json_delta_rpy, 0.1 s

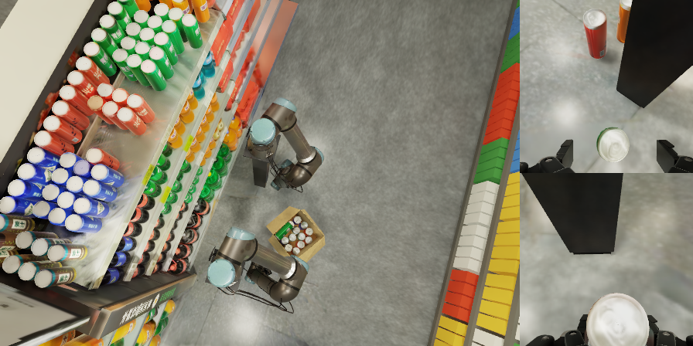R -176 -362 131, 35 -1 -94, -3 -100 0, 57. L -169 295 236, 30 22 -93, 60 -80 0, 87. Camera -128 179 2610, 6 -21 -98, -96 -27 0

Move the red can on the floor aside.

{"right": {"position": {"x": -0.1, "y": -0.1, "z": -0.6}, "grip": 0.99}}
